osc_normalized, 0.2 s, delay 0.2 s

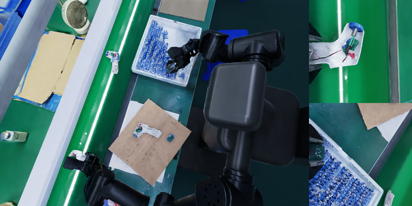R 260 -267 101, 45 38 -81, 64 -77 0, 29. L 570 322 35, 59 -2 -81, -4 -100 0, 40. Camera 240 143 1005, 6 -22 -97, -96 -26 0

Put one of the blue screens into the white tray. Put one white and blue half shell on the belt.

[-0.025, -0.174, 0.002, -0.001, 0.004, -0.091, 0.69, -0.006, 0.001, -0.050, 0.003, 0.007, 0.000, -0.13]
